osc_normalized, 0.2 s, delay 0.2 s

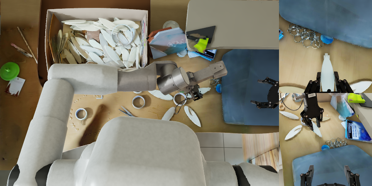R 284 -408 152, 36 61 -71, 93 -33 18, 69. L 312 -222 50, 8 -51 -86, -95 -29 9, 29. Camera 52 6 1021, 25 0 -97, 1 -100 0

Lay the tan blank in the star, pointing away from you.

[0.000, 0.000, 0.000, 0.000, 0.000, 0.000, -1.00, 0.004, -0.014, -0.029, 0.000, 0.000, 0.000, 1.00]
